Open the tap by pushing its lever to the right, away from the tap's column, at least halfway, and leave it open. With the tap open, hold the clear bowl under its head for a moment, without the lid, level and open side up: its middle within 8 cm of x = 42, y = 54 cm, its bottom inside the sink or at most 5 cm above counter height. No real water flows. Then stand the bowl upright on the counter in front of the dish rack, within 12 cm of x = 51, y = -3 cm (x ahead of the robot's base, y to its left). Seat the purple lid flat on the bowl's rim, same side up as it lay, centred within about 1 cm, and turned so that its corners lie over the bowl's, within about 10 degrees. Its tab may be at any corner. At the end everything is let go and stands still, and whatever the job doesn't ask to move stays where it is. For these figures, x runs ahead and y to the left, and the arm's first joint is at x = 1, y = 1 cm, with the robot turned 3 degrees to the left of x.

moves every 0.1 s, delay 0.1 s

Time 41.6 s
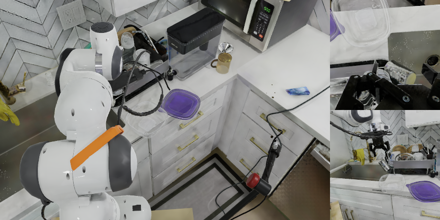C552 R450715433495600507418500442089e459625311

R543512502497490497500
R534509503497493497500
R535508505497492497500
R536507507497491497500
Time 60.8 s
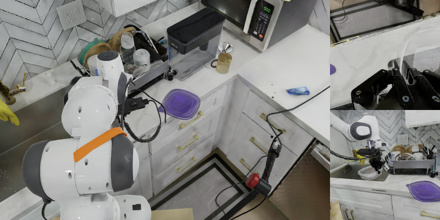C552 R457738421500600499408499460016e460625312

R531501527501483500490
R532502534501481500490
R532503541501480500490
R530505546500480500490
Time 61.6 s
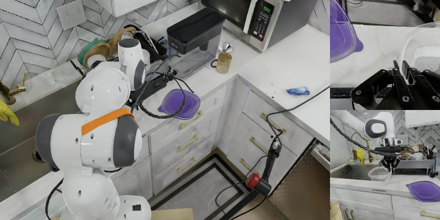C552 R472738441502600500427501432016e460627329

R513506536499486502490
R509511529499489503490
R506515522500492503490
R505517518500493503490
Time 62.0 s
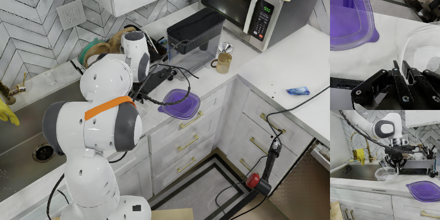C552 R476741449503600498435501424016e459630339

R504516517501494503490
R503512516502495503490
R502511513503496503490
R502510512503497503490
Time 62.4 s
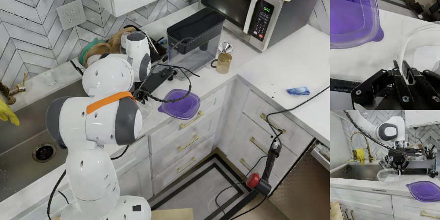C552 R476745451503600497437499422016e459632343

R501511511503498504490
R501512511504498504490
R501512511504498503490
R501510511504498503490
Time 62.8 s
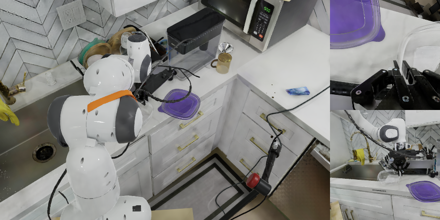C552 R477747452502600496438499422016e459633345

R500507510504498503490
R499504509504498503490
R499503509504498503490
R499502509504498503490
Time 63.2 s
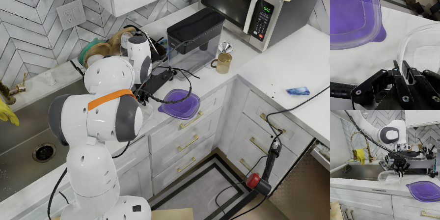C552 R477748452502600496438499422016e459633346

R499502509504498503490
R499502508503499503490
R498502506503500502490
R498502504
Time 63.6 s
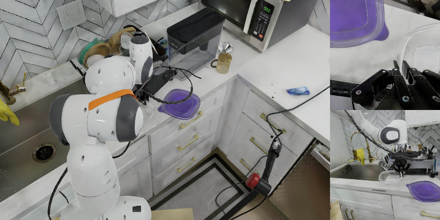C552 R477748453500600499439499421016e459633346

R498502502
R498502502
R497502502
R497502501501500500521
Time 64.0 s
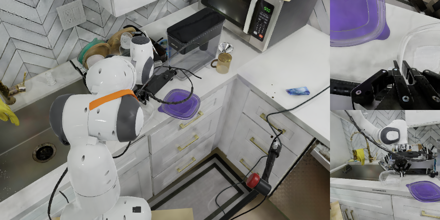C552 R477748454500600499439499421016e460633346

R497502501501500500521
R497502501501501500521
R499502496499501500513
R502501494
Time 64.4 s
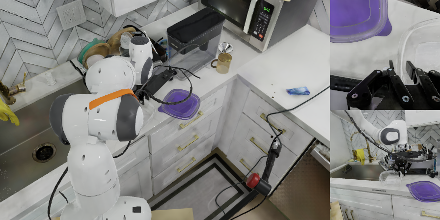C552 R476749455499600501440500420037e460633346

R503500494
R502499495
R502499495
R501498496
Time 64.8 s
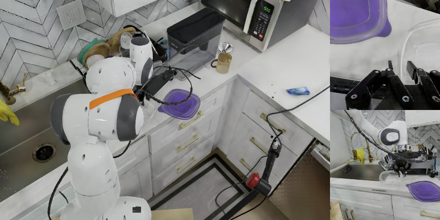C552 R476749455499600501439500421037e460634347

R501498496
R501498496
R501498496
R500497497
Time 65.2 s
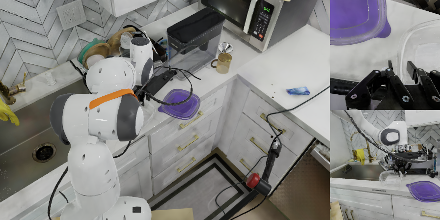C552 R477749454499600500438500421037e460634347

R500497498
R499488499
R500479499
R509466496500497499500
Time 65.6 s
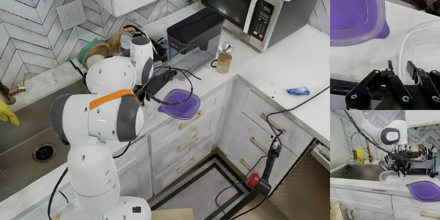C552 R476748454499600500438499421037e460633345

R518456494500496499500
R531456491500493499500
R540461489500491499500
R539472490500491499500
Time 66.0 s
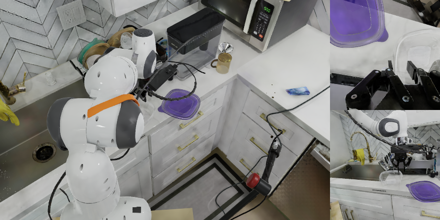C552 R482735450499600500440499420037e461630339

R533482493500491499500
R520491498500493499500
R510497502500494499500
R504499504499495499500
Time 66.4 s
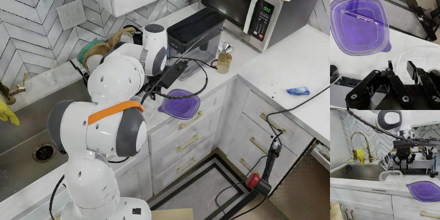C552 R490731448499600500443499418037e462629336

R503500504499495499500
R503500505500496499500
R503500506500496499500
R503500506500497499500
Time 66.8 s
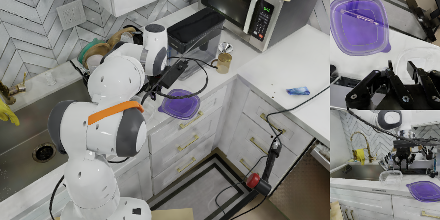C552 R490730447499600500445499417037e462629336

R503500505
R502501504
R501502503
R501502502
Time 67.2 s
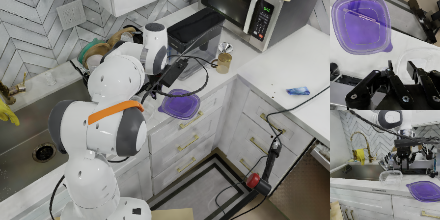C552 R490730448499600500446500416037e462629336

hold
hold
hold
hold
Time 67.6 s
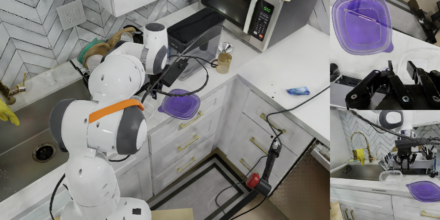C552 R491731449500600499446499416037e463630337

hold
R507505496500499500500
R515511493
R525520489500498500500
R532528486500497500500
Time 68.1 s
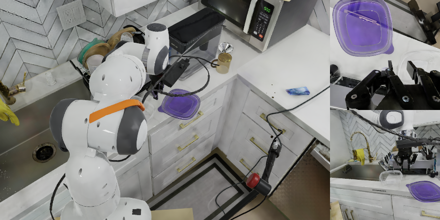C552 R494732448499600498447498415037e463630338

R530528487501497500500
R527533490502498500500
R522536492503498500500
R514529495503499500500
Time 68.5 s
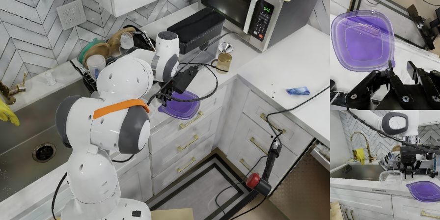C552 R503740444500600496450497414037e465631340

R507529498503499500500
R503528500504500501500
R500522501504500501500
R500522501504501501500
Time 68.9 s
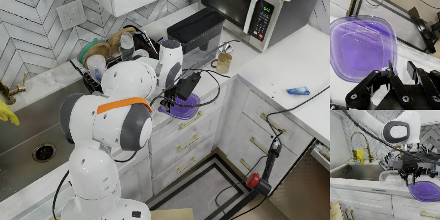C552 R506748443501600496451497413037e466632343

R499520501504501501500
R499518501504501501500
R499516501504501501500
R498514501504501502500
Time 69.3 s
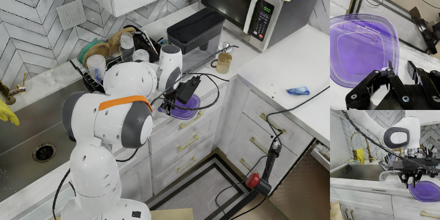C552 R506753443501600496451497413037e466633345

R498513501504501502500
R499513501503501501500
R499513501503501501500
R499512501504501501500
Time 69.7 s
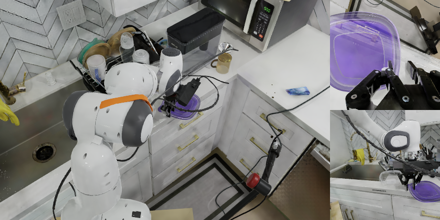C552 R506755443501600496451497413037e466634346

R498509501504501501500
R498506501504501501500
R498504501504501501500
R498504500504501501500
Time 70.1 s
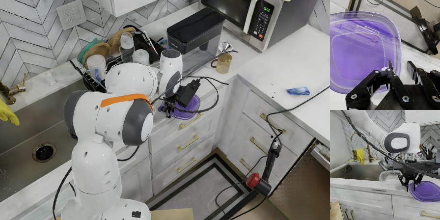C552 R506757443501600496452497413037e466634347

R498505500503502501500
R498504498
R498504497
R498504496
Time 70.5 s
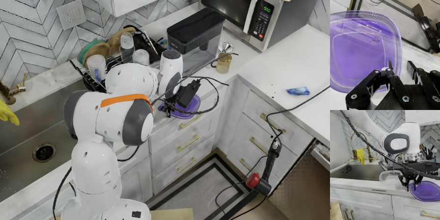C552 R506757444500600499450499413037e466634347

R498504496
R498504496
R498504496
R498502496500500501464
R498500496500500501464
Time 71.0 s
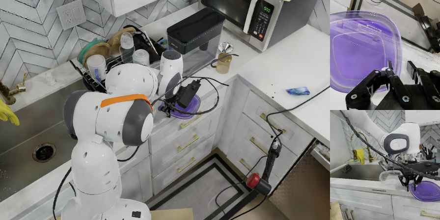C552 R506757444500600500450500413034e466634347

R498500496500500501466
R497501494499500500476
R498501495499500500485
R498501495499500500487
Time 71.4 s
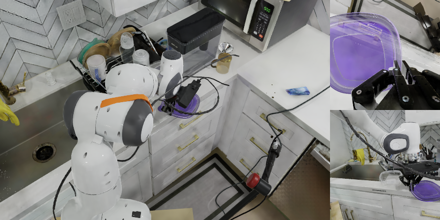C552 R506757444500600500450500413014e466634346

R498491495499500500487
R498481495499500500487
R492463493
R486446491
R476439488
R469439486
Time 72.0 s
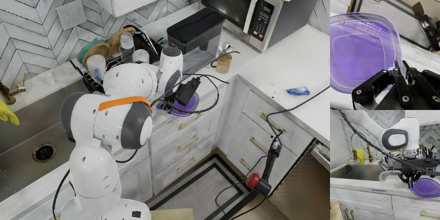C552 R504750444499600501451500413014e465632343

R470451486
R473463486498502498490
R484478487498502498490
R492488490498502498490
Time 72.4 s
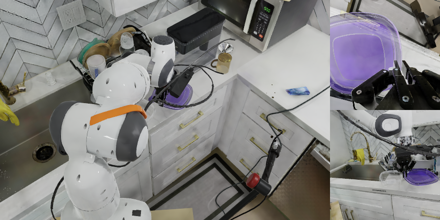C552 R495736441498600502452500412014e464629333

R498493492498503498490
R500494493497503498490
R500493494498503498490
R501492495498502498490
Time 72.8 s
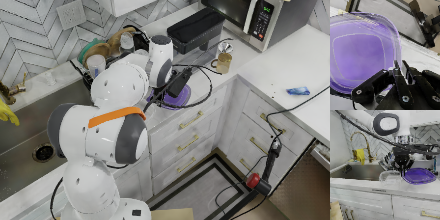C552 R494736440498600501452500412014e463628331

R500492497498502498490
R499494498
R499496500
R500498502
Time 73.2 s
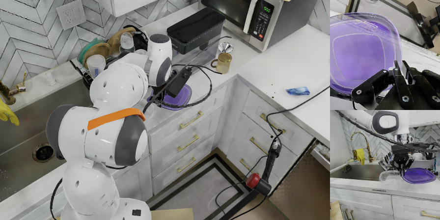C552 R494734439499600499450499413014e463628330

R501499502
R501500502
R501501502
R501501502
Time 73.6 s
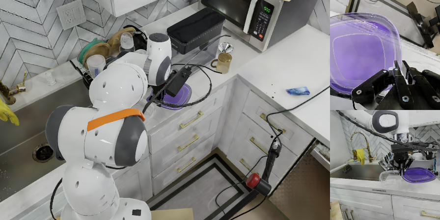C552 R494734439500600499450499413014e463628330

R501502502
R501502502
R501502502
R501502501
R501501501
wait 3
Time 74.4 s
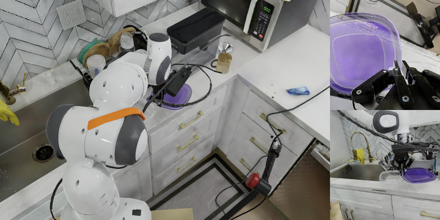C552 R494734439500600499450499413014e463628331

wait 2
R489500496500501500490
R479501492501502500490
R465501488501504500490
R455501482501505500490
R453499479501506500490
R452498477502506500490
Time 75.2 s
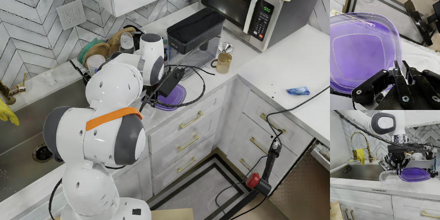C552 R484735438499600498447498415014e462627329

R453498475502507500490
R453499475502507499490
R466499479503505499490
R466500480503505499490
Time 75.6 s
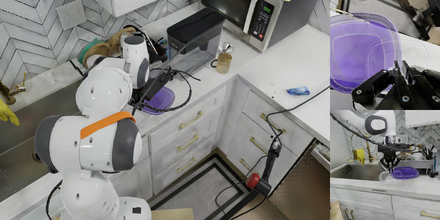C552 R472735434499600497442497418014e460626324

R464500480503505500490
R459501479503506500490
R467501483503505500490
R469504484504505500490
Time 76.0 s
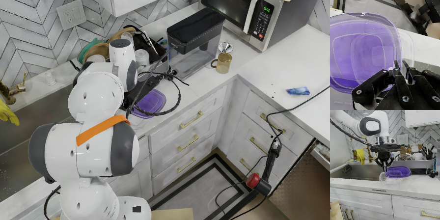C552 R460735429500600496438497421014e459626319

R474506486504504500490
R475508487504504500490
R478507489504503501490
R483509493504502501490
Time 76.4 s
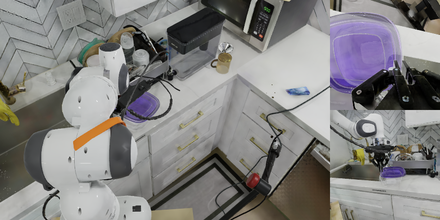C552 R454737425501600496435497424014e458625317

R487510496504501501490
R490511497505501501490
R490511498504500501490
R491511499504500501490
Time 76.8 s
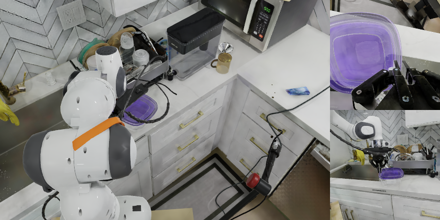C552 R452739424501600496434498425013e458625317

R492512500504500501490
R494513501504500501490
R494512501504500501490
R495509500503500501490
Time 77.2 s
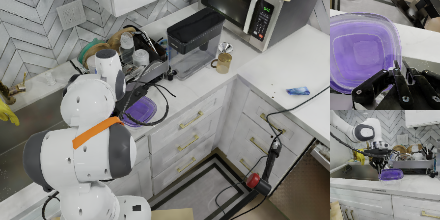C552 R451742424501600497435498424014e458625317

R495506500503501501490
R496504500503501501490
R496504500503501501490
R496504500503501501490
